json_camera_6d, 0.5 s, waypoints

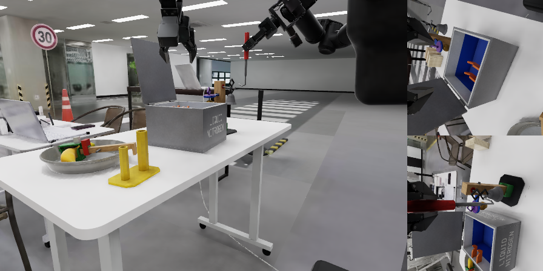R 172 -350 957, -74 58 36, -28 22 -93, 18. L -74 -234 743, 3 57 82, -100 0 4, 65. Camera 240, 0 -97 -23
{"right": {"position": [0.172, -0.350, 0.957], "rotation": [0.616, 0.788, -0.004, -0.283, 0.215, -0.935], "gripper": 0.018}, "left": {"position": [-0.074, -0.234, 0.743], "rotation": [-0.025, 0.822, -0.570, -0.999, -0.004, 0.037], "gripper": 0.065}}

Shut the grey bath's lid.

{"right": {"position": [0.170, -0.286, 0.973], "rotation": [0.620, 0.785, 0.000, -0.275, 0.217, -0.937], "gripper": 0.004}, "left": {"position": [-0.074, -0.234, 0.742], "rotation": [-0.024, 0.821, -0.570, -0.999, -0.004, 0.037], "gripper": 0.066}}
